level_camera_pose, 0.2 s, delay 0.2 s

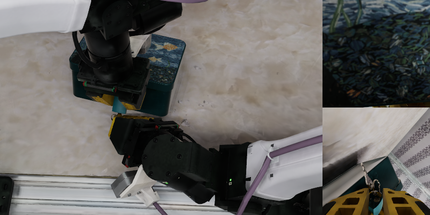R -62 629 226, -66 41 62, -68 -68 -28, 12. L -66 614 255, 3 98 -19, 97 -8 -25, 23. Camera 709, 0 93 37, 100 0 0
R485657306434541562432432472012 L484654314503598481597492475023

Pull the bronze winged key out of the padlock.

R483657306432539562434430472000 L482654313501598481597495475000
